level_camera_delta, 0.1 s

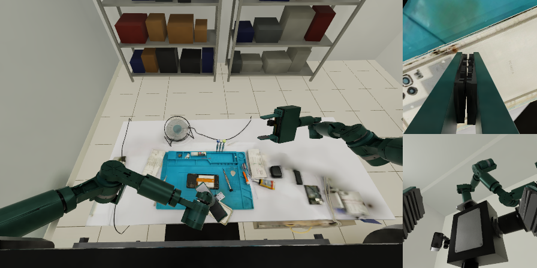R 246 544 392, -93 -20 -30, 1 83 -56, 80. L 59 822 157, 18 98 12, 58 -1 -81, 3. Base. Camera 847, 0 83 56, 100 1 0

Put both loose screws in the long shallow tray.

R500500500500500500500 L500489499500500500497 B500500500
